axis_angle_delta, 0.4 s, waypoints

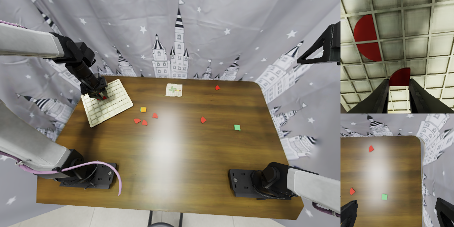R 277 -358 299, 46 0 -89, -2 -100 -1, 90. L 331 352 38, -4 0 -100, 50 -87 -2, 23. Camera 30 -3 480, 45 4 -89, 5 -100 -2

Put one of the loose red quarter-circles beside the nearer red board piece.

left position: 1.5 1.3 -0.7; rotation: 0.01 -0.28 0.96 5.2; gripper: 1.3
